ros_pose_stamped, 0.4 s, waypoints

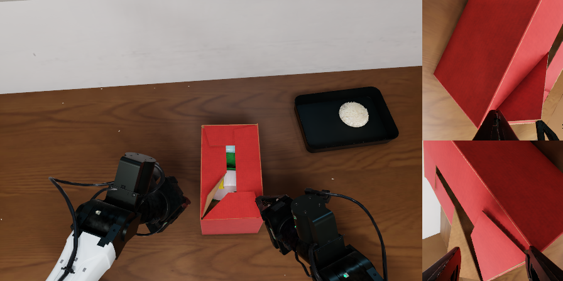R 274 -120 178, 66 38 -65, -56 -31 -76, 48. L 302 47 187, 30 -57 -77, 39 -66 64, 0. Camera 69 3 896, 47 -3 -88, -8 -100 -1
right_pose: {position: {x: 0.2744, y: -0.1202, z: 0.1783}, orientation: {x: -0.783, y: 0.458, z: -0.210, w: 0.364}}
right_gripper: {position: 0.0482}
left_pose: {position: {x: 0.3018, y: 0.0466, z: 0.1868}, orientation: {x: 0.908, y: 0.244, z: 0.077, w: 0.332}}
left_gripper: {position: 0.0000}

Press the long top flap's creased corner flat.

right_pose: {position: {x: 0.2514, y: -0.1585, z: 0.2183}, orientation: {x: -0.782, y: 0.441, z: -0.214, w: 0.385}}
right_gripper: {position: 0.0696}
left_pose: {position: {x: 0.3181, y: 0.0233, z: 0.1868}, orientation: {x: 0.907, y: 0.234, z: 0.086, w: 0.338}}
